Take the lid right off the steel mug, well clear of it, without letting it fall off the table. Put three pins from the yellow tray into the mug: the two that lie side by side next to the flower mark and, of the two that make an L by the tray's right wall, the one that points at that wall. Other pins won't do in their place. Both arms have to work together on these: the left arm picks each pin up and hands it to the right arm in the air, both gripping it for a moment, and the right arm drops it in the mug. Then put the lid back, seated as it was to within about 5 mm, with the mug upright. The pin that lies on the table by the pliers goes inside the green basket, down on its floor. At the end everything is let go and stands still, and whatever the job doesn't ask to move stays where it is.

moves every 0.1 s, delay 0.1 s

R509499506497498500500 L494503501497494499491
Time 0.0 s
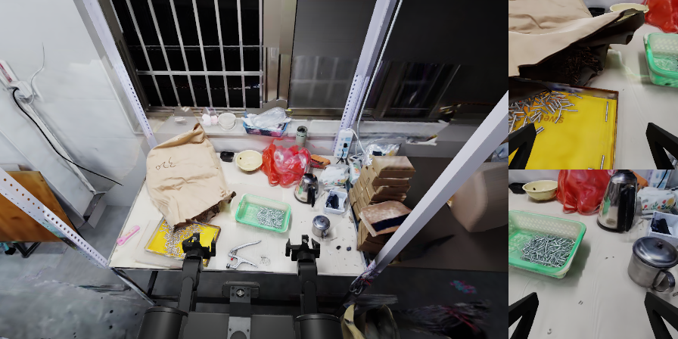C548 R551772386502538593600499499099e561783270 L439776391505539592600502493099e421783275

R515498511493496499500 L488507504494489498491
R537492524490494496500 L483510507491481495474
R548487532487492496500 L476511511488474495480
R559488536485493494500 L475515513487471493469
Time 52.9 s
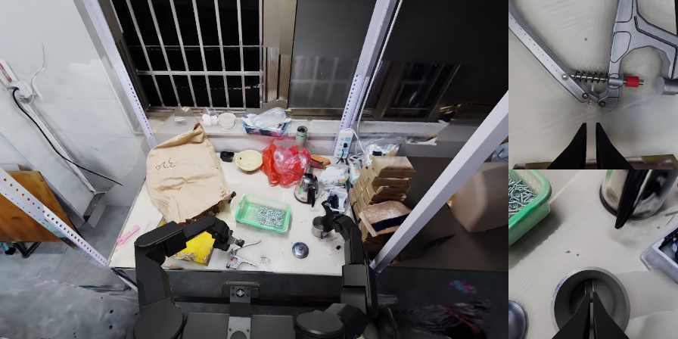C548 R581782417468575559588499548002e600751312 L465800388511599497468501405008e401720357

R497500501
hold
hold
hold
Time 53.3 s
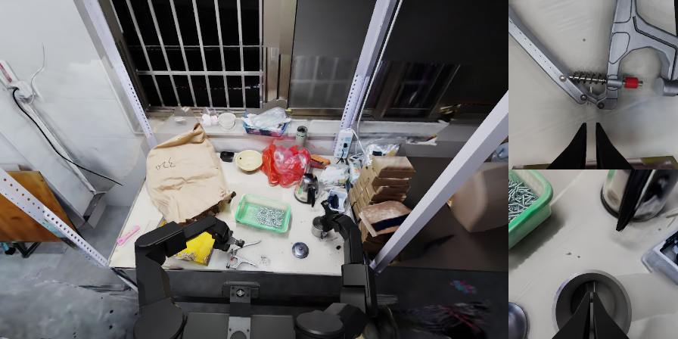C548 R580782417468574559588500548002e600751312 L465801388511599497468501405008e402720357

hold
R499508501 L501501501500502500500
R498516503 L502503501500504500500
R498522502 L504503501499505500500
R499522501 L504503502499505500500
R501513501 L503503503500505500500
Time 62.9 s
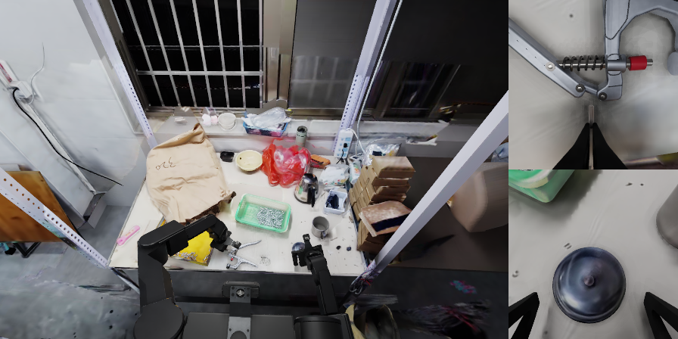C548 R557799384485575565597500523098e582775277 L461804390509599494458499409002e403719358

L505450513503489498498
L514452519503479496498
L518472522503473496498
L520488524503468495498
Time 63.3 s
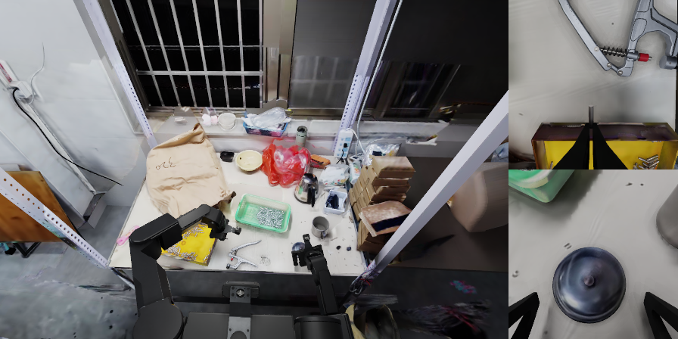C548 R557799384485575565597500523098e582775278 L462787397512599500481502402002e399712358

R498506505 L523495523501466494498
R496511510 L526497520501468494498
R495515512 L531496521501468493498e516524502
R495515511 L533494521501468493498e520523504
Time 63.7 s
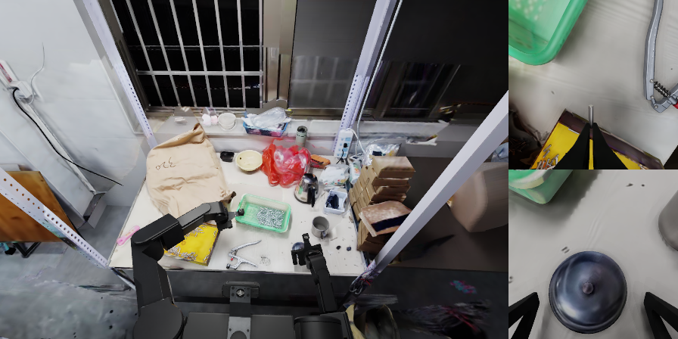C548 R556801387485574565597500522098e582775279 L466783409513598512534507406002e401714358

R497513508 L533496521501468492498
R497510505 L531496522502468493498
R498505503 L530495524502467493498
R499502501 L527498525501466494498
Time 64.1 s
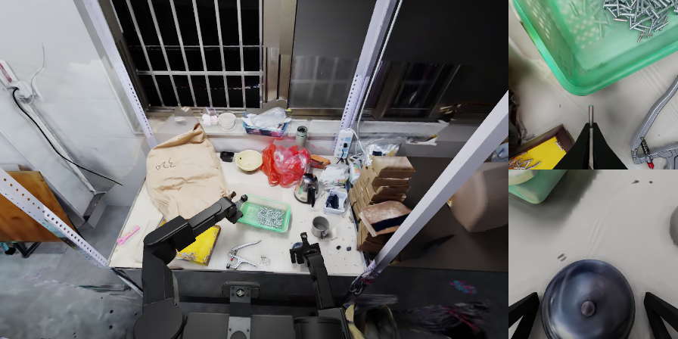C548 R556805390485575565597500522098e580776282 L476780419513597522576505435002e410721360

L531507534501473495498
L535516542500480496498
L525519536499487499498
L514515528498493500498
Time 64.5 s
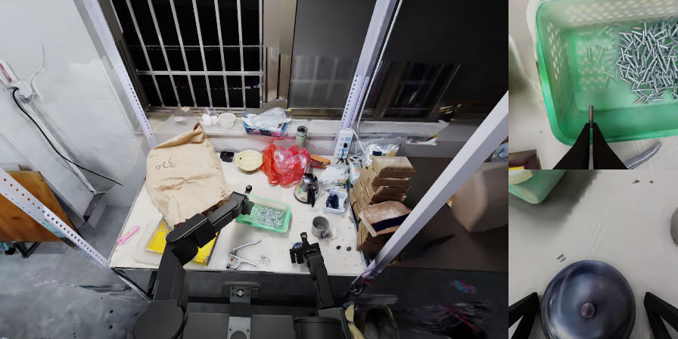C548 R556806390485575565597500522098e580776282 L489783431511595528593500463002e428724364

L500508516499496500498
L495505507499496500498
L500503500
L503501499
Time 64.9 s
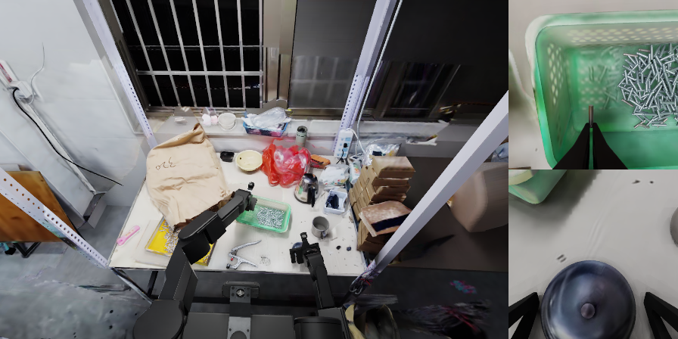C548 R555806390485575565597500522098e580776282 L490786437508596528594502467002e438722365

L503501499
L503501499
L503501499
L503501499
hold
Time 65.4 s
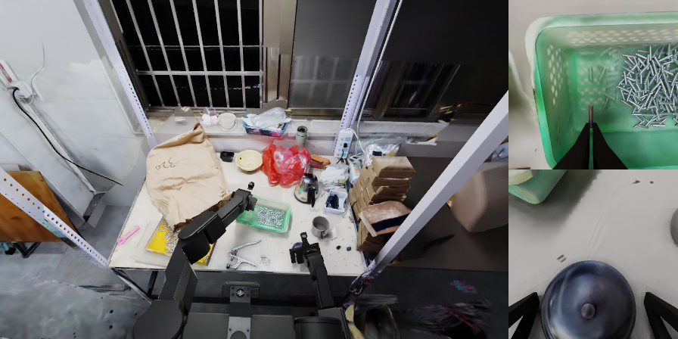C548 R555806390485575565597500522098e580776282 L491785437509595528594501467002e439722365

hold
R499501500500501500495 L501512501499500500508
R499501500500500500495 L502523502
R499501499500500500495 L502537502
R501501499500500500495 L503545501
R501501499500500500495 L499539498498498501500
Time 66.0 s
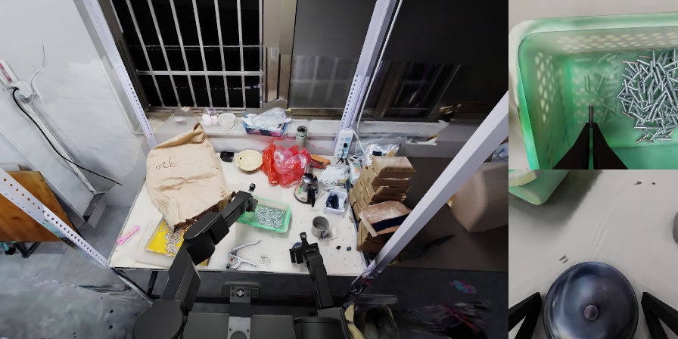C548 R555806390485574565597500523092e580776283 L493793440511595530593500465003e444723365

R502501499500501500495 L494529497498497502500
R503501499500501500495 L492515499
R503501499499501500495 L493507499498497502500
R503501499499501500495
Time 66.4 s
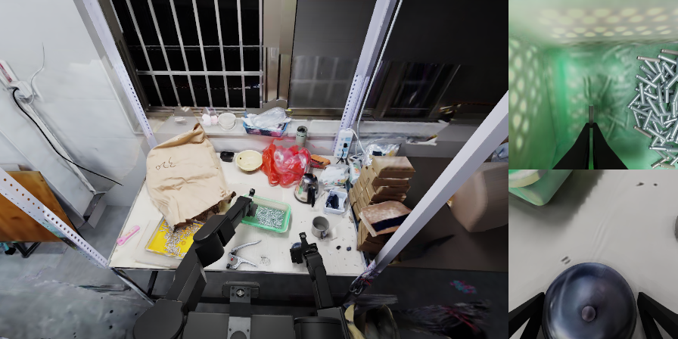C548 R554806390485574565597500523085e580776283 L491802439510595528594500467003e452724364

R503501499500501500495 L504501498
R502501499500500500495 L503501499500501500517
R502501499500500500508 L502500499500501500517
L502500499500500500512
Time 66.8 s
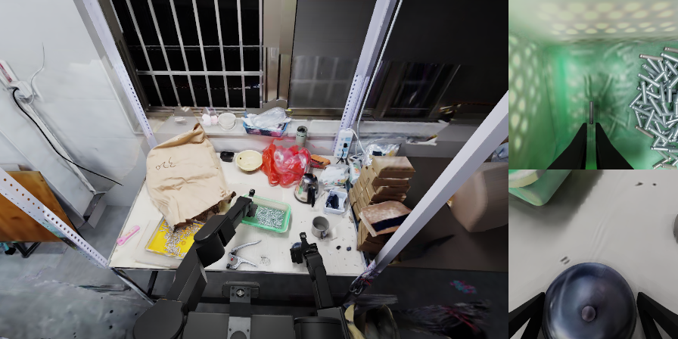C548 R554806390485574565597500523084e580776283 L491803439510596528594500467012e452724364

hold
hold
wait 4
L501488500
L501476500
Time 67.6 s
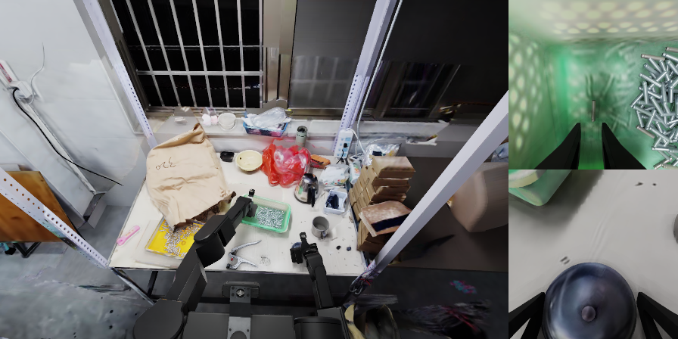C548 R554806390485574565597500523084e580776283 L491803439509596528595500468019e452724364

L501460502
L496451504
L499452507503502499500
L503461506503502499500
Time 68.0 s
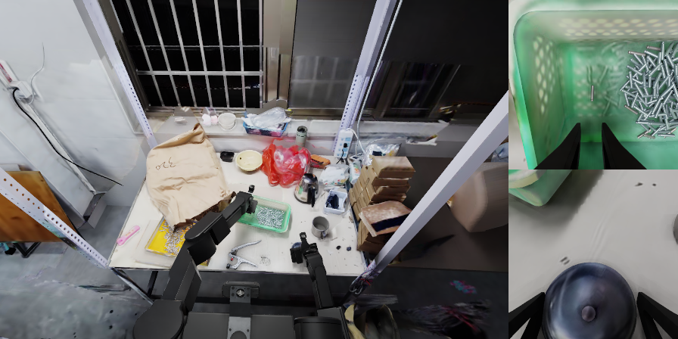C548 R554806390485574565597500523084e580776283 L491790438508596526595501468019e444723365

L501482502
L498494501
L494499502
L494499501
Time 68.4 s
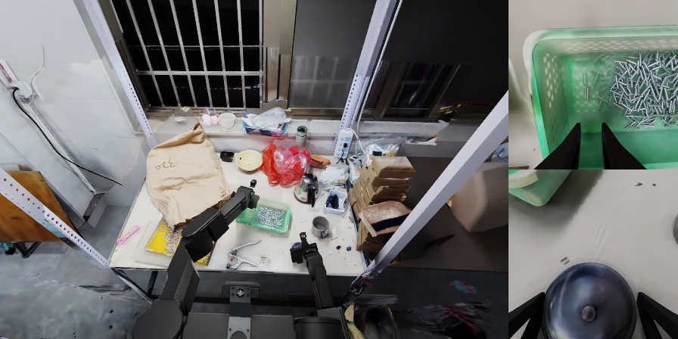C548 R555806390485574566597500523084e580776283 L493782439509596527594500466019e441719366

L494499502e495504498
L494500502
L495502501
L496504499
L497502499
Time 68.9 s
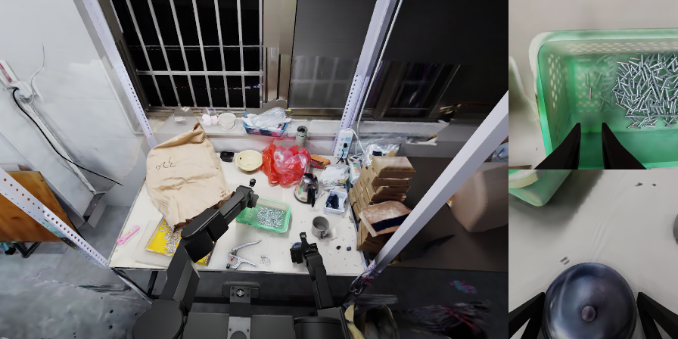C548 R555806390485574566597500523084e580776283 L492782439509596528594500467019e441720366

hold
hold
hold
hold
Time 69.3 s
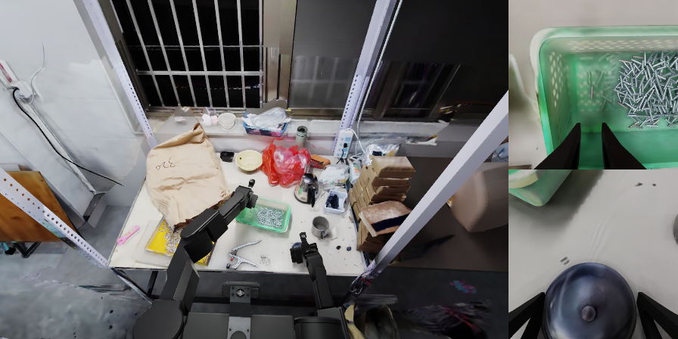C548 R555806390485574566597500523084e580776283 L492782439509596527595500467019e440720366

hold
hold
hold
hold
R500489500 L498497491500500500512
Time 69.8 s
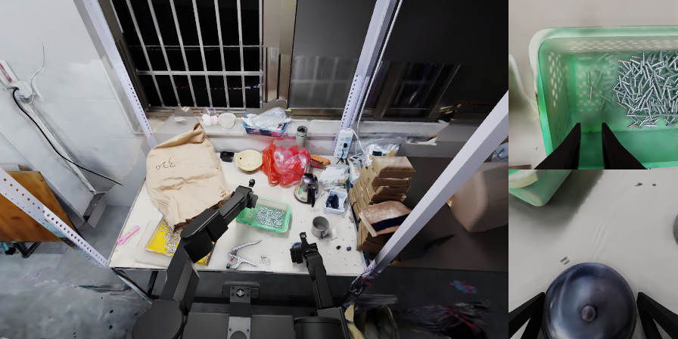C548 R555806390485574566597500523084e580776283 L492782439510596527594500467019e439721366

R499478500 L495493481500500500512
R502456502 L494488468501502499528
R507436506504500500500 L494484461502503499522
R524427512507500499500 L501485465502504499522
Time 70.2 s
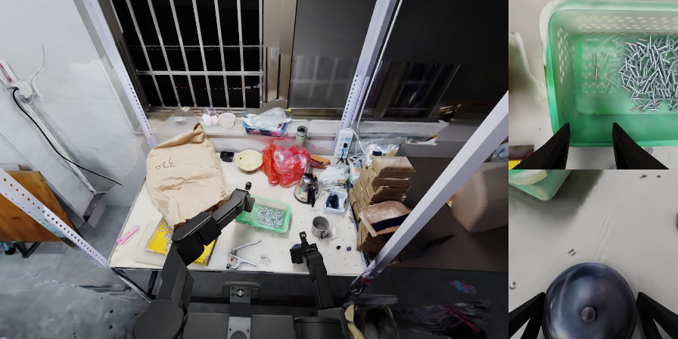C548 R554801387484578560597503523084e581775283 L487780431508596526596500471043e431724364

R537426517508500499500 L505488473501504499511
R552435516507501498500 L506493486501503500506
R554443514506501498500 L505497494501503500500
R548459520505501498500 Le498489503
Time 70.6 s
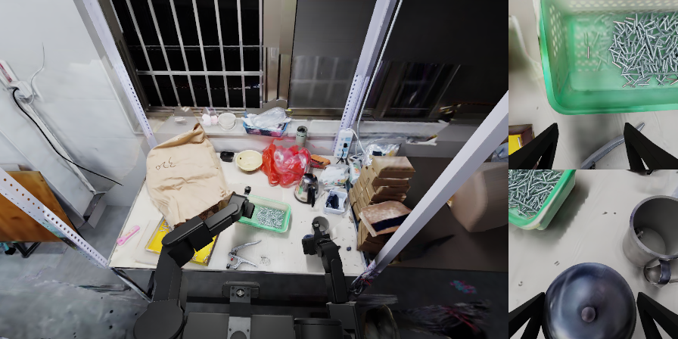C548 R565783389483577562597503523084e588771286 L487775422510596527595499468059e422726362

R539472528504501498500e526475521 L498502500e498487504
R522494534e514483526 L497498502
R511508536 L499493504
R499513531 L501497502
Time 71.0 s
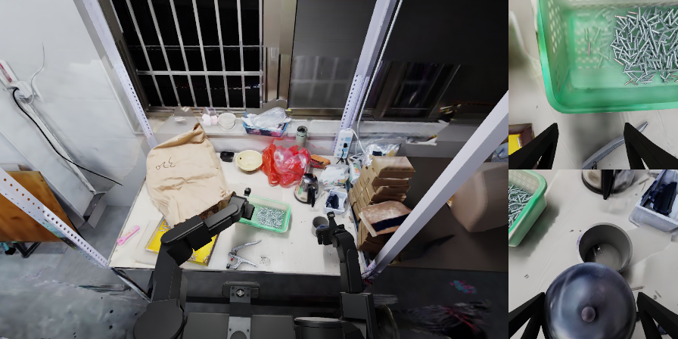C548 R582775398486575565598500521084e598762292 L487777422510596527594500467059e422724363

R495511525
R492501516 Le500491503
R492495509 Le500492503
R493491506503498500500 L497500500
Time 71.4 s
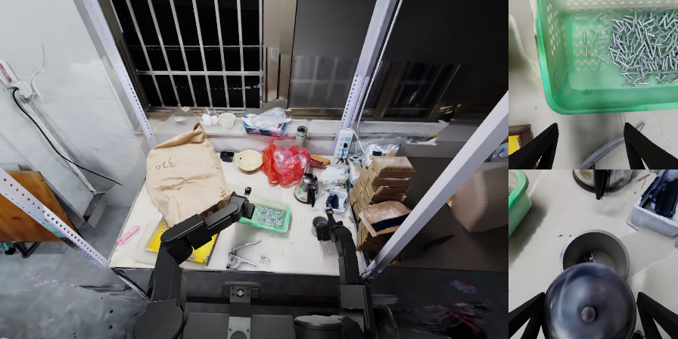C548 R583781405486576563598501520084e597761298 L488776422510596527594499467059e422722363

R493490506503498500500 L498502499
R494490505 L499502499
R493490505
R494491505
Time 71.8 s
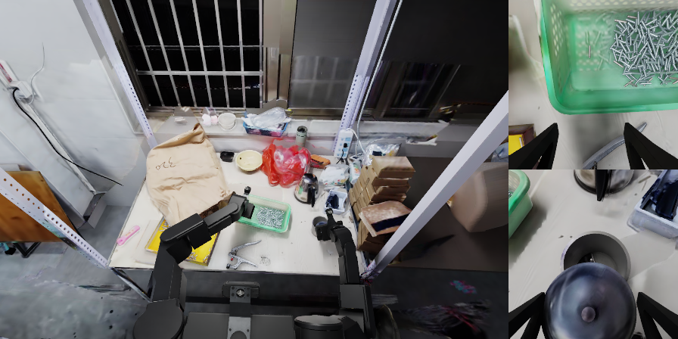C548 R583781405486576564598500521084e597761298 L487776422510596528594500467059e422722363

R495494503
R496496501
R498497501
R499499501
